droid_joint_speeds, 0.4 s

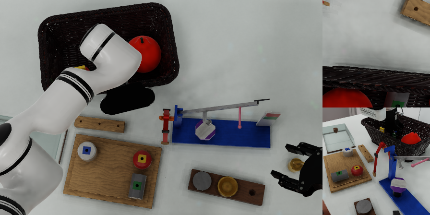R joints 75 92 -93 112 110 107 168, 249 -188 172, 39 66 -64, 86 -52 0, 51. L joints -64 -114 -72 -40 -29 67 -52, 488 155 64, 33 9 -94, -26 97 0, 25. Camera 93 41 1025, 29 0 -96, 1 -100 0

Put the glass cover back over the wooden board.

[0.00, 0.00, 0.00, 0.00, 0.00, 0.00, 0.00, 0.17, 0.09, 0.08, 0.01, -0.40, 0.01, 0.28, -0.10, 0.42]
